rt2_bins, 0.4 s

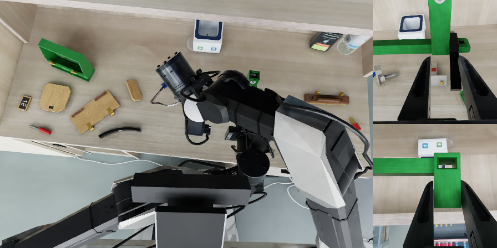R 401 -27 222, 57 -3 -82, 9 100 2, 26. L 339 -150 216, 98 -7 -21, -8 -100 -5, 27. Camera 152 -2 830, 23 0 -97, 2 -100 0

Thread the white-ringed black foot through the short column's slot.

0 130 128 156 128 127 128 255 91 139 86 100 142 133 174
